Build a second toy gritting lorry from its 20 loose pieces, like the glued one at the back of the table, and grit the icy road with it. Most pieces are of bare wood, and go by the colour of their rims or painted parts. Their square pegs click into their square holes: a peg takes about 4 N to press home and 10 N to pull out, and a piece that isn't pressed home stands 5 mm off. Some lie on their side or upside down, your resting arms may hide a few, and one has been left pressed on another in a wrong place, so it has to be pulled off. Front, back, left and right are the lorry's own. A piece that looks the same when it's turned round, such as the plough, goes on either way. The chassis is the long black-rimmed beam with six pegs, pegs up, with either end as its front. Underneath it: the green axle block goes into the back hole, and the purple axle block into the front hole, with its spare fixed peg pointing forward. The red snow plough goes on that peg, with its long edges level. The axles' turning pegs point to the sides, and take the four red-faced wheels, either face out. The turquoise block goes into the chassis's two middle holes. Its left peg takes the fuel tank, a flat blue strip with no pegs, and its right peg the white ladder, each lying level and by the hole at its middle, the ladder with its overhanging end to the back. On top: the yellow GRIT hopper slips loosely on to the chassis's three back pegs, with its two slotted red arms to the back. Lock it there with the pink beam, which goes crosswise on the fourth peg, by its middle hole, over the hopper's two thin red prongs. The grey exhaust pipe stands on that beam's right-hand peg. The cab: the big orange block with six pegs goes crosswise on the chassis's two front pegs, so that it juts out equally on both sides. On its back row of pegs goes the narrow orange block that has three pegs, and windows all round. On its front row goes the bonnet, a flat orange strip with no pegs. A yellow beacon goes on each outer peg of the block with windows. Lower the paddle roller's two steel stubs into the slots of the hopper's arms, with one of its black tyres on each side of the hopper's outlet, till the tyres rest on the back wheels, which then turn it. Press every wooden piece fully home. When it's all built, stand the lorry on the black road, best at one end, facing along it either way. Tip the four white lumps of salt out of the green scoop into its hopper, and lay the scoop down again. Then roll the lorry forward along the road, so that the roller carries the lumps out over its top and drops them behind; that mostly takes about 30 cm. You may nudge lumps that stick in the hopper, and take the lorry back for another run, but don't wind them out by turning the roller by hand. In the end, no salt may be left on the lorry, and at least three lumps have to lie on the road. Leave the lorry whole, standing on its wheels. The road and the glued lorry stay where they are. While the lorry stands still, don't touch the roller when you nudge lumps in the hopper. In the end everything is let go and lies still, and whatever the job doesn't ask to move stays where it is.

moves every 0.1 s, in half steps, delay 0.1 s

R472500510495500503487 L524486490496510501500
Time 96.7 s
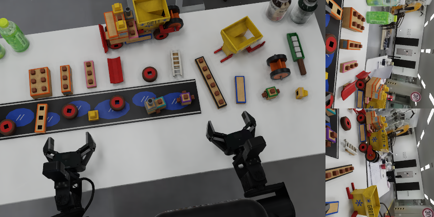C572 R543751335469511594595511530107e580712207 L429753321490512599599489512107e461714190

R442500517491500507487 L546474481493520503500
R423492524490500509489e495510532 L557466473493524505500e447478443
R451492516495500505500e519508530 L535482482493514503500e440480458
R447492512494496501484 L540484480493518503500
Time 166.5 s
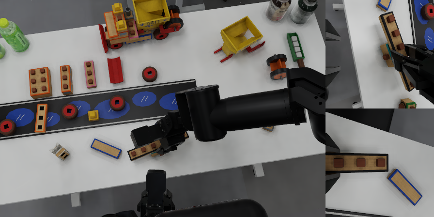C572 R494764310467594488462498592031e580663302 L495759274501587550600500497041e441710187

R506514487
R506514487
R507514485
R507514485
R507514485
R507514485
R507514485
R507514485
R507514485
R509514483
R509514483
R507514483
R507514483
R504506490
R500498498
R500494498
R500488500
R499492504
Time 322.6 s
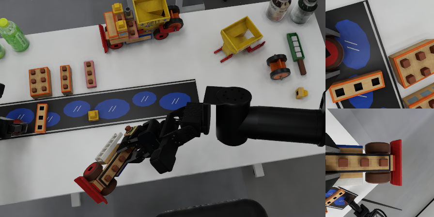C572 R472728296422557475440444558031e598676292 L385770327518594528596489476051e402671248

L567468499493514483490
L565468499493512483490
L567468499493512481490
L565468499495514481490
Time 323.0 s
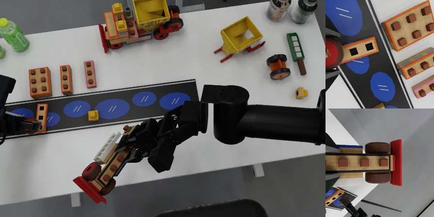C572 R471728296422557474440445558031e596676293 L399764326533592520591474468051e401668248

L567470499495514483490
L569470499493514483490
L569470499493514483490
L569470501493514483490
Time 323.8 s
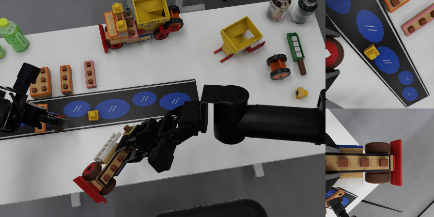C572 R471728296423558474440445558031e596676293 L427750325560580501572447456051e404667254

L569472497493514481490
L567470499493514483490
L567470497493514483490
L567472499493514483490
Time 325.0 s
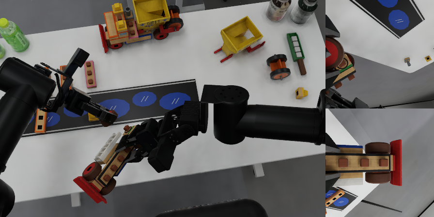C572 R471728296423558474440445558031e596676293 L466733323581551472534419452051e415668266

L521498495499504496490
L519502493
L520504491499502496490
L516504490
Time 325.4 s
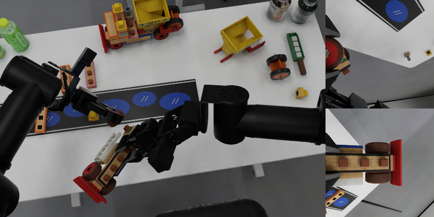C572 R471728296423558474440445558031e596676293 L469733322582549470532418452051e417668267

L516504490
L515504492498502498490
L511504494
L509504493
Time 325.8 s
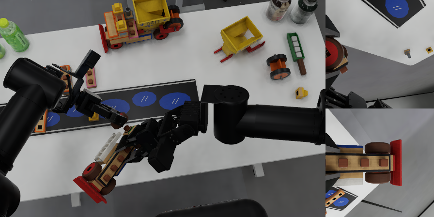C572 R471728296423558474440445558031e596676293 L472733321582548469530418452051e417669267

L507506493
L505504497
L502502498
hold
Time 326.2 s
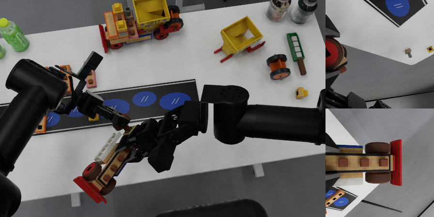C572 R471728296423558474440445558031e596676293 L473734320582548469530418452051e417670266

hold
L503502496500498498490
L503504494501496496490
L501506492
L503504494
L505504495
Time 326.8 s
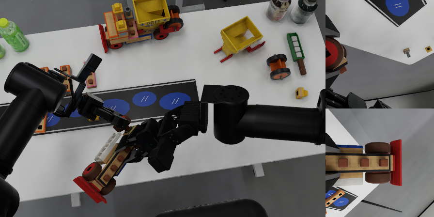C572 R471728296423558474440445558031e596676293 L473734319583547470529417452051e416671265

L503504494
L501506496
L498504498
L499502496
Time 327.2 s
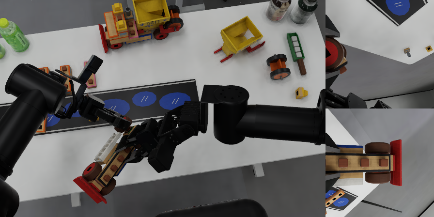C572 R471728296423558474440445558031e596676293 L474735318583547470529417452051e416671265

L501498494
L505500497
L508500499
L506504501
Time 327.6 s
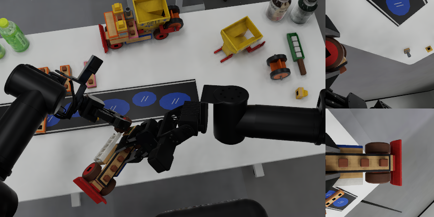C572 R471728296423558474440445558031e596676293 L474735318583547471530417452051e415671264

L504506503
L502504498
L501502496
L501500496
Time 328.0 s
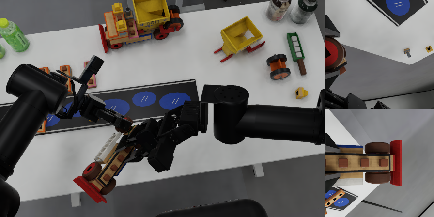C572 R471729296423558474440445558031e596676293 L474735318583547470529417452051e416671265

hold
hold
hold
L503504494
L505506493
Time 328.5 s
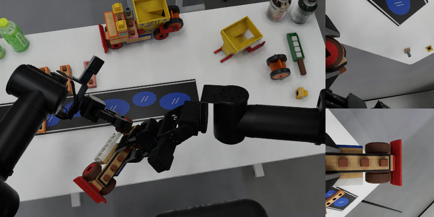C572 R471728296423558474440445558031e596676293 L475735318583547471529417452051e416671264

L510510489
L513516484
L513518482496500497490
L513516482
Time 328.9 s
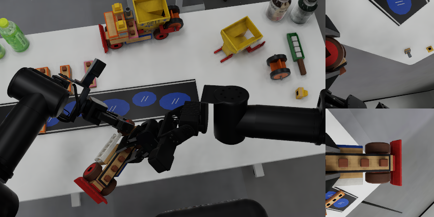C572 R472729296423558473439446558031e596676293 L476737316584546471529417452051e415672263

R497494504 L510512486
R495492505 L508508489
R495490507 L503500496
R495490507 L497494504500502502490
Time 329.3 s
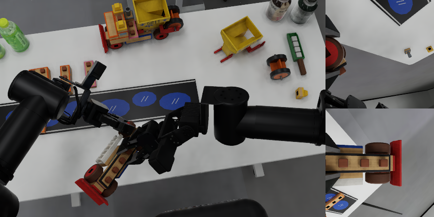C572 R472730295424558473439446558031e596676293 L476738316584546471529417453051e415673263

R494490509 L492488509
R497494506 L488486512
L493494507
R504506499 L497500504
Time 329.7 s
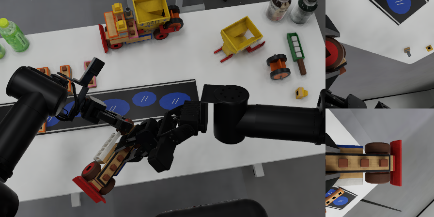C572 R471728297422557474440444558031e596676293 L475735317584546471529417452051e415672264

R505506497
R503506496
R502506498
R502504498
R502504498
R502504498
R502504498
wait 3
L498500500500500500514
L500502500500500500511
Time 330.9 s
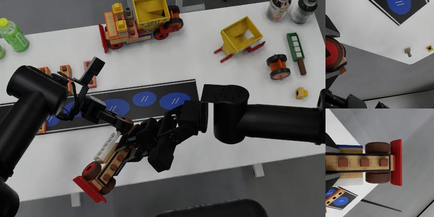C572 R471728297422557474440444558031e596676293 L475736317584546470529417453052e416672264

L496498501500500500509
R495492503 L498494500
R519500519497508495490 L487490504
R545508536494516489490 L479488507
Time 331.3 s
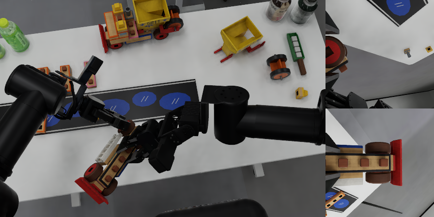C572 R473729297423559474440447560031e598675292 L473735318583547471530417453061e415671264

R558512544494520485490 L474488508
R554508541494520485490 L474486508
R554508539492518485490 L474486508
R556510540492518487490 L476486508
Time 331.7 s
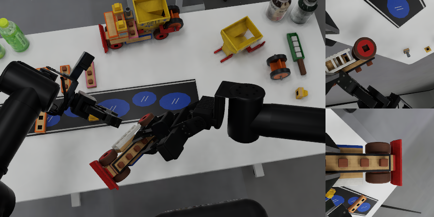C572 R484733304427566481443457570031e604673291 L468732320584547471530417453061e415669265

R556510542494518487490 L487494504
R556512542492518485490
R552510541492518485490 L503502496
R543514550493520483490e509500495 L505500497
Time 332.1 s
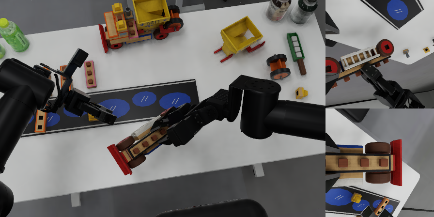C572 R497737313434574486449469580031e610670289 L465731321583547471530417453061e414668265

R535520556493522483490e496504501 L505500497
R521516544494518489490 L505502497
R501522543494516487490
R485526554493520483490
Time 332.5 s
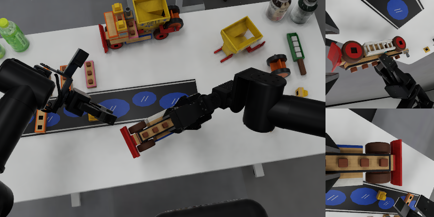C572 R503742323441580491458479588031e608671290 L465731321583547471530417453061e414668265

R479522551494518487490
R475520551494516489490
R474528557492518485490
R471526556494518485490
